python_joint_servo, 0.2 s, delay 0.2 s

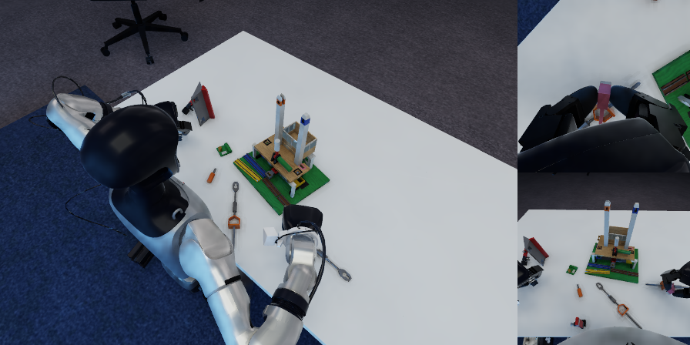R joints 39 -73 -26 -35 -13 -19 15, 186 -190 85, -2 18 -98, 68 73 12, 11, tips -12 75 127, -12 95 124, -49 43 59. L joints 1 108 -48 -15 30 1 51, 235 286 61, 39 12 -91, 62 -77 16, 24, tips 7 66 126, 8 98 133, 46 40 57. Camera -106 -358 794, 43 39 -81, 67 -74 0
right.servo_j([0.673, -1.278, -0.451, -0.605, -0.232, -0.340, 0.266])
right.gripper.move(0.011)
right.move_thumb(-0.012, 0.075, 0.127)
right.move_index(-0.012, 0.095, 0.124)
right.move_middle(-0.049, 0.043, 0.059)
left.servo_j([0.019, 1.887, -0.833, -0.267, 0.531, 0.017, 0.891])
left.gripper.move(0.024)
left.move_thumb(0.007, 0.066, 0.126)
left.move_index(0.008, 0.098, 0.133)
left.move_middle(0.046, 0.040, 0.057)

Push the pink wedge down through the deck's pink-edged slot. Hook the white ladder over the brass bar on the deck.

right.servo_j([0.426, -1.359, -0.233, -0.533, -0.003, -0.147, 0.258])
right.gripper.move(0.000)
left.servo_j([-0.200, 1.652, -0.710, -0.263, 0.360, -0.051, 0.439])
left.gripper.move(0.000)
